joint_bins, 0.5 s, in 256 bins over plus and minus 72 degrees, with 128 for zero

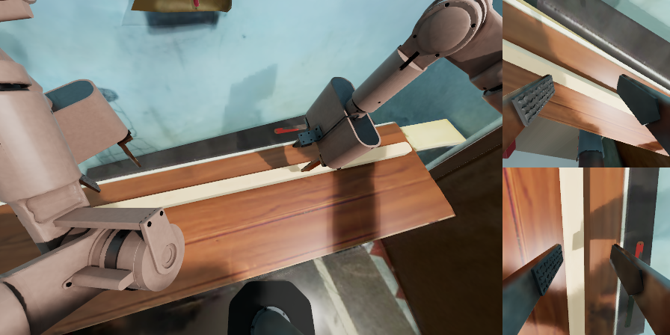R joints -31 97 42 -56 45 90 -58, 493 -14 95, 9 25 -96, 97 21 14, 62. L joints -128 -107 84 -104 25 139 -28, 423 410 139, 0 -2 -100, 65 -76 1, 82. Camera 214 134 524, 50 -3 -87, -2 -100 2

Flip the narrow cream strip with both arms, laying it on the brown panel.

129 128 124 129 132 129 130 192 128 128 127 128 128 128 129 251
